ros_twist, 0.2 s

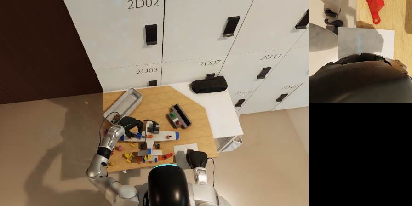R 189 -150 48, 16 35 -92, 98 6 20, 0, tips -27 81 126, -24 86 121, -56 43 54. L 320 103 122, -32 -40 -86, 76 -64 1, 13, tips 6 74 128, 2 92 130, 43 42 58. Camera -32 39 1115, 47 -3 -88, -7 -100 0

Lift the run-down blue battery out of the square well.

right_twist: {linear: {x: 0.000, y: 0.000, z: 0.000}, angular: {x: 0.00, y: 0.00, z: 0.00}}
right_gripper: {position: 0.000}
right_thumb: {thumb_x: 0.000, thumb_y: 0.000, thumb_z: 0.000}
right_index: {index_x: 0.000, index_y: 0.000, index_z: 0.000}
right_middle: {middle_x: 0.000, middle_y: 0.000, middle_z: 0.000}
left_twist: {linear: {x: 0.000, y: 0.002, z: 0.000}, angular: {x: 0.00, y: 0.00, z: 0.00}}
left_gripper: {position: 0.000}
left_thumb: {thumb_x: 0.000, thumb_y: 0.000, thumb_z: 0.000}
left_index: {index_x: 0.000, index_y: 0.000, index_z: 0.000}
left_middle: {middle_x: 0.000, middle_y: 0.000, middle_z: 0.000}
